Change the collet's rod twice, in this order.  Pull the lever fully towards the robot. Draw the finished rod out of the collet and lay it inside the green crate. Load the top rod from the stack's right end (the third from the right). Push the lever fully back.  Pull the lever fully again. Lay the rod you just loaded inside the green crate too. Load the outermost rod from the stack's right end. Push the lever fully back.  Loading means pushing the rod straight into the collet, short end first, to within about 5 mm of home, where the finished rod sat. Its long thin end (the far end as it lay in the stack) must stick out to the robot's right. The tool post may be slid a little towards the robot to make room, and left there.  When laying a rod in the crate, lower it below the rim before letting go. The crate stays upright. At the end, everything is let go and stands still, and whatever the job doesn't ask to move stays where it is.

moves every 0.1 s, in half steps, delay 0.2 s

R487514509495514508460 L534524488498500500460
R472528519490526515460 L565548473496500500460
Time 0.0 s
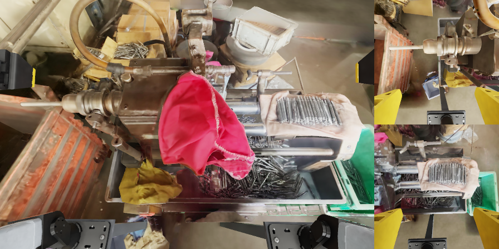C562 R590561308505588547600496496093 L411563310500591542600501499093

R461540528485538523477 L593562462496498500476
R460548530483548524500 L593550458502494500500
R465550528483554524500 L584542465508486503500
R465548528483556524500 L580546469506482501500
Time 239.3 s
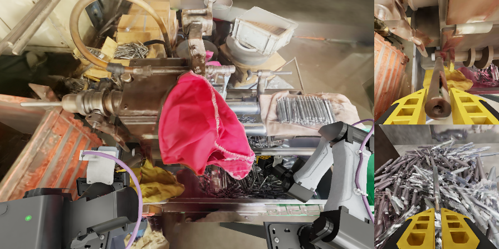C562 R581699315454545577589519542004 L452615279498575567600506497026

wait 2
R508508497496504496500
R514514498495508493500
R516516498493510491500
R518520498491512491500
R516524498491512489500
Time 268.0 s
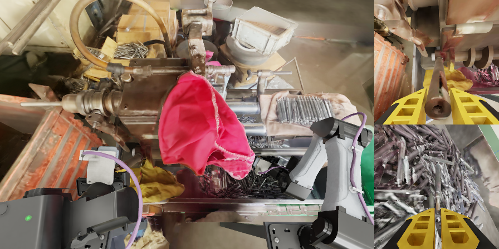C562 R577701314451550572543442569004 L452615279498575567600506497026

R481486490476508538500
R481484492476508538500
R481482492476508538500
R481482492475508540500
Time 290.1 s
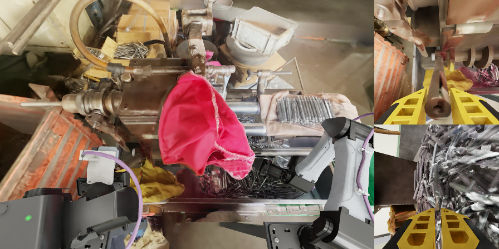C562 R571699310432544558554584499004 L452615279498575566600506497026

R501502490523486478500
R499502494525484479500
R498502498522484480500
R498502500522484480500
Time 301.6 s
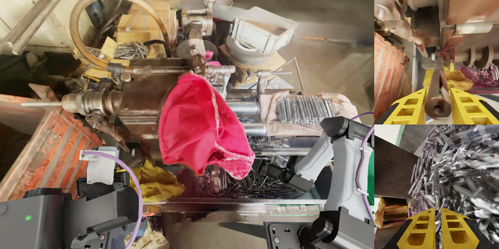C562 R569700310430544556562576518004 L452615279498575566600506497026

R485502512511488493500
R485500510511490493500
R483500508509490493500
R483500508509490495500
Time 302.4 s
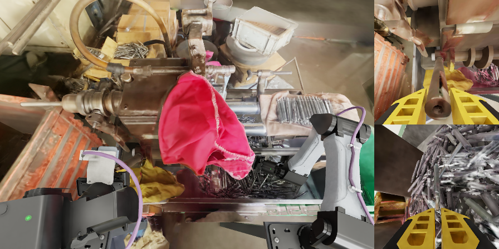C562 R565700314426543552562572529004 L452615279498575566600506497026

R494500497498500502500
hold
hold
hold
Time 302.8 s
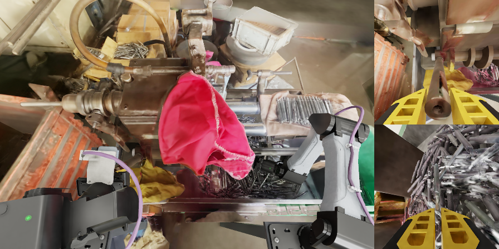C562 R564700314426543551562573530004 L452615279498575566600506497026

hold
R496500504504498498500
R493500505504496498500
R491500505498500502500
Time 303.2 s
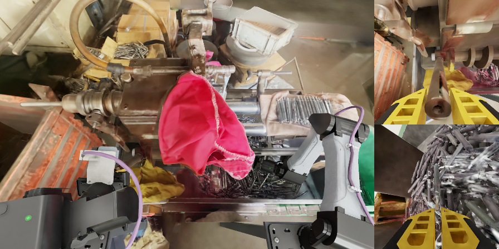C562 R564700314426543551562573529004 L452615279498575566600506497026

R492500503489504507500
R494500497480510514500
R500500498474514517500
R500500498474514517500
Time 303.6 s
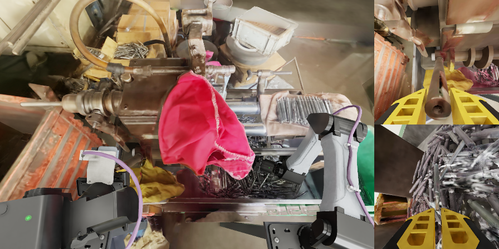C562 R563700314425543550559577524004 L452615279498575566600506497026

R500500500474514517500
R503500492478514514500
R508498487483512510500
R510500487489510505500
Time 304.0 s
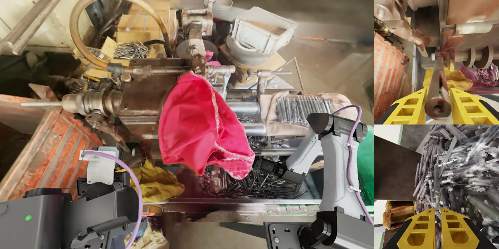C562 R563700314425543550555583512004 L452615279498575566600506497026

R508500485494508503500
R512500483494508503500
R514500481494508501500
R514500479494508501500
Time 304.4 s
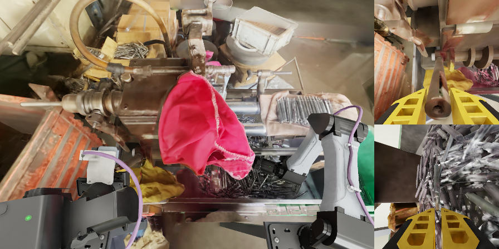C562 R564699314425543551552585506004 L452615279498575566600506497026

R514502479492508501500
R512504479492508499500
R510504481492508499500
R506504483494506499500
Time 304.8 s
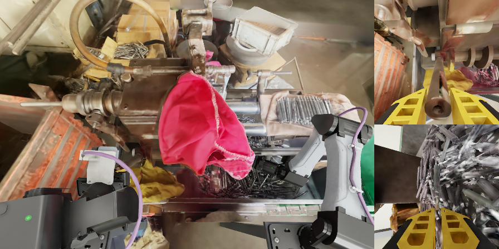C562 R566699313426542553551586504004 L452615279498575566600506497026

R504504486494504499500
R501504492496502498500
R498506498498500498500
R500506500
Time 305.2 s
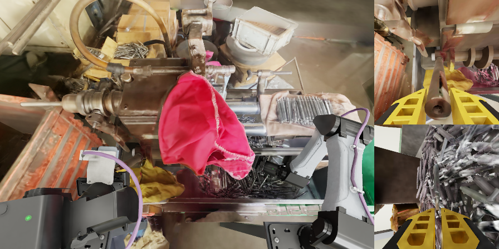C562 R566699312426542553551586503004 L452615279498575566600506497026

R500506500
R502506500
R502506498
R502506498
R502506498
R502506498
R502506500
R502506500
R502506498
R502506498
R502506498
R502504498
R502506498
R502504500507496493500
R502502500513492489500
R500502498520490484500
R498500498524486483500
R497498492528484481500
R493498487533480477500
R493490471523486489500
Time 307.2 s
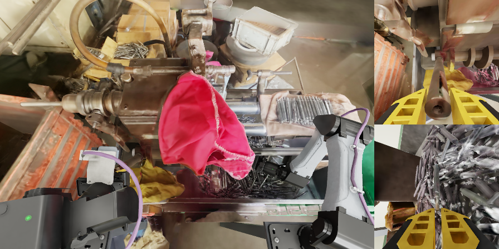C562 R566699312427543553556582511004 L452615279498575566600506497026

R491484455512494499500
R486478444497500512500
R482476446488504519500
R479472451485504525500
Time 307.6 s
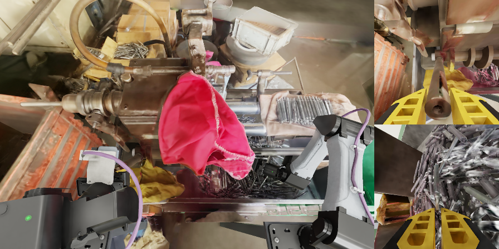C562 R566699308427543553560578518004 L452615279498575566600506497026

R475470451481504528500
R482448466484508532500
R488426479488508533500
R488418485488508533500
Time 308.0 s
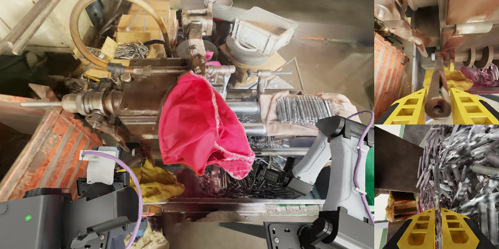C562 R564697302426543552554584509004 L452615279498575566600506497026

R494412497495508530500
R490420503495504526500
R482428496495502524500
R482438496494500519500
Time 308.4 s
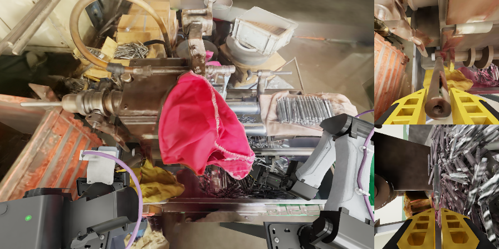C562 R562688298423539551543590497004 L452615279498575566600506496026

R484444498492500515500
R486452502493500509500
R490458503491502505500
R488464499490502503500
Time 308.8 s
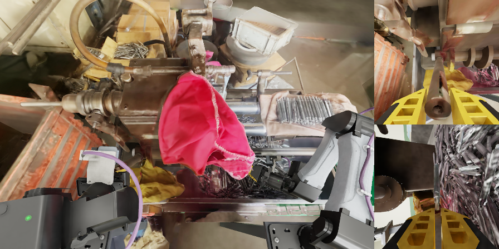C562 R560683296422538550537592488004 L452615279498575566600506496026

R488468499488502503500
R488472499486502500500
R488474499486502498500
R488478497484504498500
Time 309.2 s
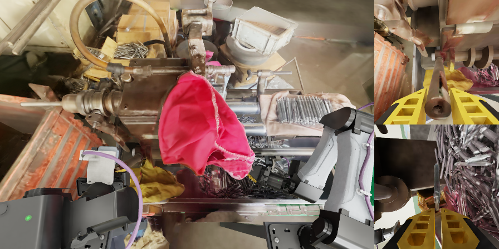C562 R557680294421540547534592480004 L452615279498575566600506496026

R489480495484504496500
R489484495485504494500
R490484497485502492500
R492484501487502492500
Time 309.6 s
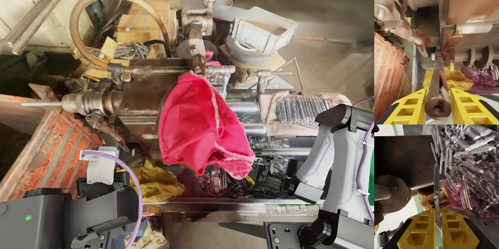C562 R554679292422545543534589469004 L452615279498575566600506496026

R492486501487504490500
R492488499487504490500
R490490497487504490500
R494490503489504489500
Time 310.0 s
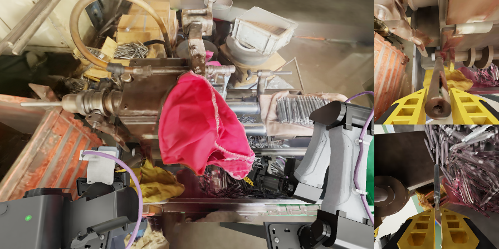C562 R552679290423552538537584460004 L452615279498575566600506496026

R495488508491506489500
R497488508491506489500
R497490510491506487500
R497490512493506487500
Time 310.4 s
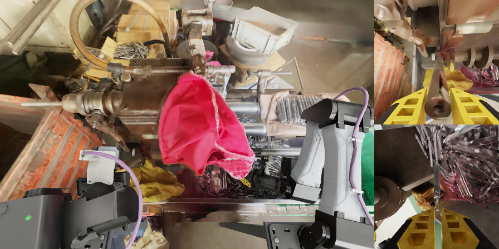C562 R550679289425557534539579454004 L452615279498575566600506496026

R496490514495506487500
R498492516495506487500
R498492520498508486500
R499492530502508486500
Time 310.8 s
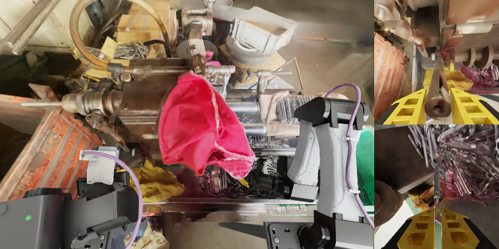C562 R548680289429563531543573447004 L452615279498575566600506496026

R498492536506506485500
R497492544510506485500
R496492552514504483500
R494492554518502484500
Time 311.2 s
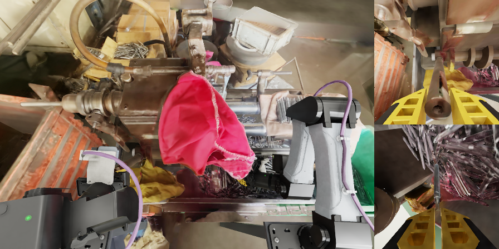C562 R547681290434569530547569445004 L452615279498575566600506496026

R496492558520500482500
R498488552518502486500
R501486544517502492500
R503492525509502495500
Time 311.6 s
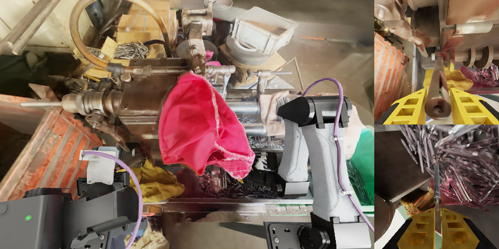C562 R545682294438572531552567448004 L452615279498575566600506496026

R503496510504502496500
R502500502502500498500
R502502496500500498500
R501506490
R502508486496500500500
R500508484
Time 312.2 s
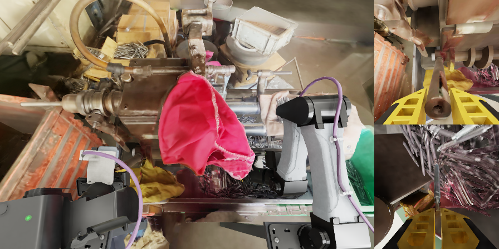C562 R545683294439573531553567447004 L452615279498575566600506496026

R500506486496498500500
R499504488
R499502492
R499502492
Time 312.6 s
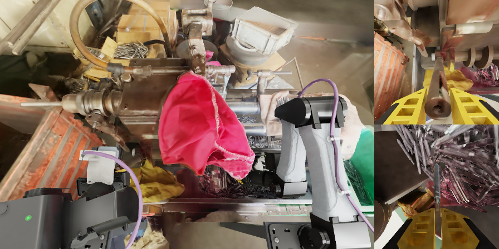C562 R545684292439573529553565446004 L452615279498575566600506496026

R499500492
R499500494
R499500494
R499500494
R499500494
R498500496
R499500494
R498500496
R498500496
R498500496
R498500496
R503506512507502495500
R507510531513504489500
R505512543520506486500
R504508555524506487500
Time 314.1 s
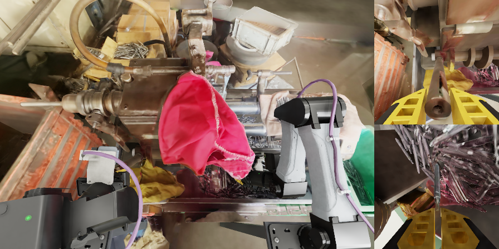C562 R545685291439574528554565446004 L452615279498575566600506496026

R504504555526508487500
R504500557527508489500
R504502553526508487500
R504502551524508487500
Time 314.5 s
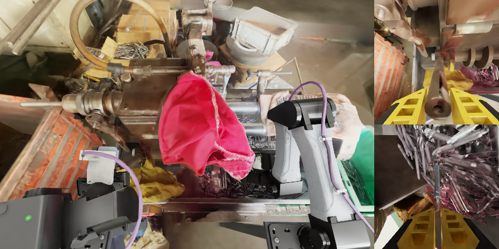C562 R545687295443575534556566450004 L452615279498575566600506496026

R506502551522510486500
R507502549522510484500
R507502547522510484500
R507502547522510486500
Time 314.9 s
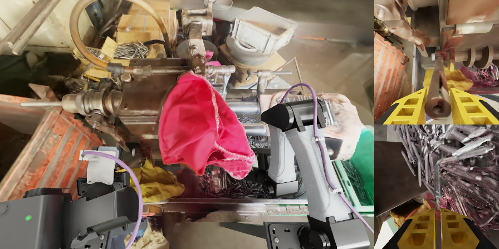C562 R544689300448575540560566454004 L452615279498575566600506496026

R507500547522512486500
R509498549522512486500
R509496547522512486500
R513496548520514486500
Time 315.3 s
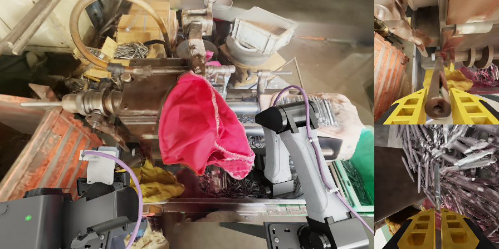C562 R544691303453576545563564457004 L452615279498575566600506496026

R515496544520516486500
R515494542518516486500
R513494542517516488500
R513492544517516488500
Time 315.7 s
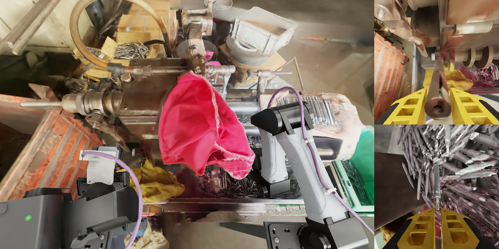C562 R544692306459577549565563458004 L452615279498575566600506496026

R515490544519518488500
R515490542519518488500
R519490542517520488500
R523490543517520488500
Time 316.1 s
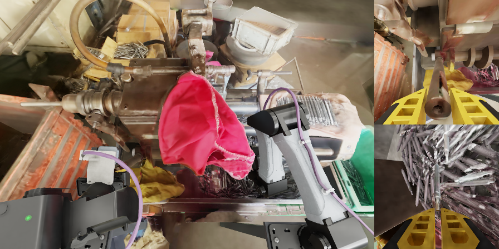C562 R545693308465577554567561457004 L452615279498575566600506496026

R524490541517520488500
R532490542517524488500
R537490544518528486500
R537490546518526486500
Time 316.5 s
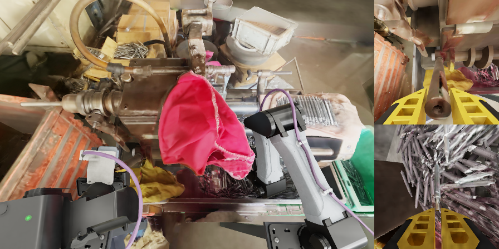C562 R544693308467577555568560457004 L452615279498575566600506496026

R532490540515522490500
R528492535513520491500
R528492535513520491500
R528492537513520491500
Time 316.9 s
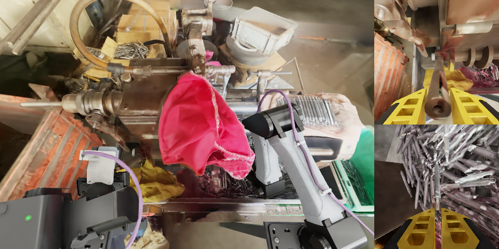C562 R544693308468577555568560456004 L452615279498575566600506496026

R530492536513520489500
R528492535513518489500
R530492536513518489500
R530492536513518489500
R530492536513518489500
R528492535513518489500
R528492535513518489500
R528492535513518489500
R528492535513518489500
R528492535513518489500
R528492535513518489500
R500500500500500500500
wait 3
R505500492500496496500
R508498487501492492500
R505494491505486489500
R502488498514482485500
R503486506516482484500
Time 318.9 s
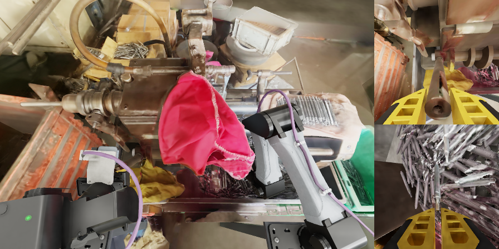C562 R544693308468577555568559457004 L452615279498575566600506496026

R505484513518484484500
R503482512517488488500
R502482518517492492500
R501482524517494494500
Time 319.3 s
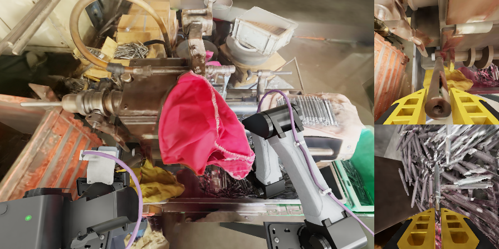C562 R545694308469577555574556463004 L452615279498575566600506496026

R502484520513498495500
R502488514508500497500
R505488513508500497500
R505488513508500497500
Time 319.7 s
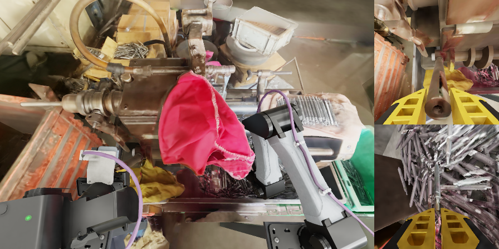C562 R545694308469578555575555464004 L452615279498575566600506496026

R503488512508500497500
R503486512508500497500
R505488513508500497500
R503488512508500497500
R503488512508500497500
R503488512508500497500
R505488513508500497500
R505488513508500497500
R503488512508500497500
R503488512508500497500
R503488512508500497500
R506486505506500497500
R508484497504500496500
R506476503506502499500
R506468505506504501500
R500466504506504505500
R494466503503504510500
R487470509502504514500
R487470513502506514500
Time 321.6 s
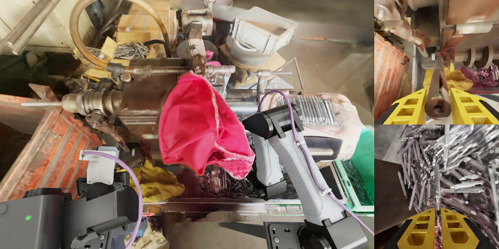C562 R547693308473577558575554463004 L452615279498575566600506496026

R487476513502506514500
R487484511500504514500
R487490507499502512500
R488496503497500510500
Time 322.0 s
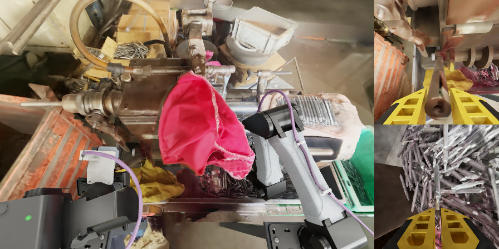C562 R547692309473576559572556460004 L452615279498575566600506496026

R488500497495498508500
R489502493495498508500
R489502491495496506500
R489502489495496506500
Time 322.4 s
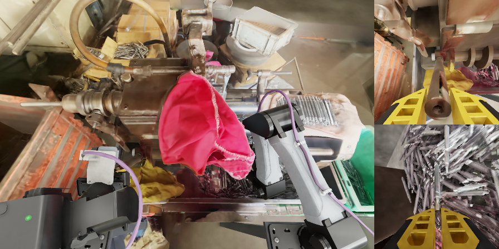C562 R547692311473575560571558459004 L452615279498575566600506496026

R489502489493496505500
R489502487493496505500
R489502487493496505500
R489502487493494505500
R489502487493494505500
R489502487493494505500
R489502487493494507500
R489502487493496507500
R489502487493496505500
R487502487493494505500
R487502487493494505500
R489502495495498509500
R486502502497500512500
R486502502497500512500
R488502503494504515500
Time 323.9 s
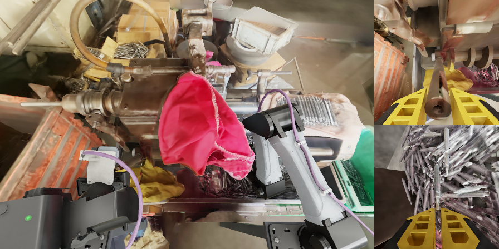C562 R547692312474574561570559459004 L452615279498575566600506496026

R492502499490510519500
R492502501489516525500
R492502501487520529500
R490502499487520529500
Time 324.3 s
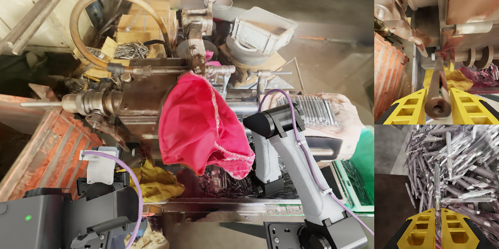C562 R547691315474573563564562455004 L452615279498575566600506496026

R490504497485520528500
R489504493487512523500
R489504491490506517500
R489504487491500511500
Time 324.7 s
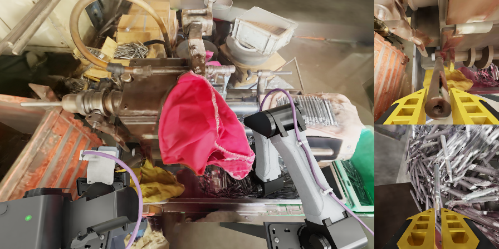C562 R547691317474572564551567446004 L452615279498575566600506496026

R490504485491498509500
R490504485493496507500
R490504485493496507500
R490504485493494505500
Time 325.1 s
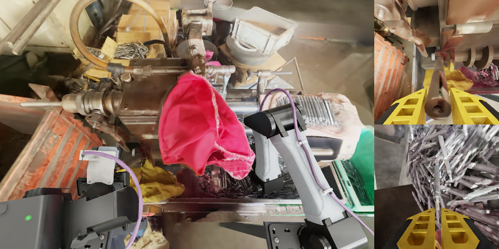C562 R547691317474572564548568444004 L452615279498575566600506496026

R490504485493494505500
R490504485493494505500
R490504485493494505500
R490504485493494505500
R489504487493496505500
R491504487493496505500
R493504487494496503500
R495504487494496503500
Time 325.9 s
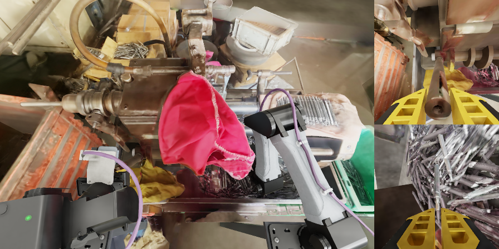C562 R547691317473572564548568444004 L452615279498575566600506496026

R495504489496498502500
R497504490
R497504490
R497502490
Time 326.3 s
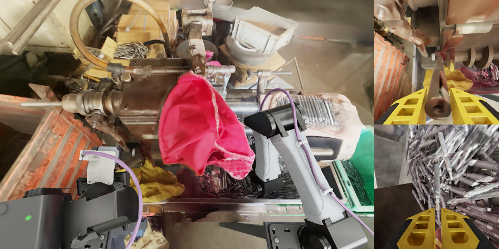C562 R546691317472572564547568444004 L452615279498575566600506496026

R497502490
R499502490
R499504490
R499502490
R497502490
R497502490
R505504492493508505500
R513504495491520509500
R515504496493522507500
R516504498494520503500
R520504498496518500500
R522504498496518496500
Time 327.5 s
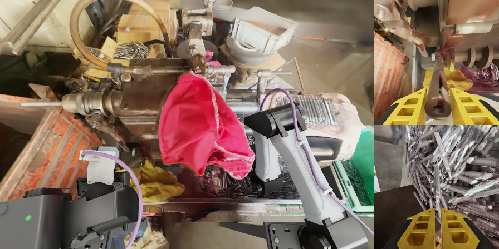C562 R547691317472572564541569440004 L452615279498575566600506496026

R524504501496518496500
R526504499496520496500
R526504499498520496500
R528502501498522496500
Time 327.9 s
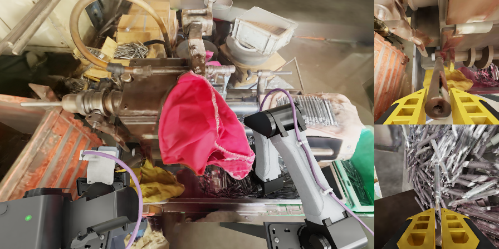C562 R548691317476572565536569437004 L452615279498575566600506496026

R534502502499526494500
R538504502499528494500
R538504500497530494500
R538506498496530496500
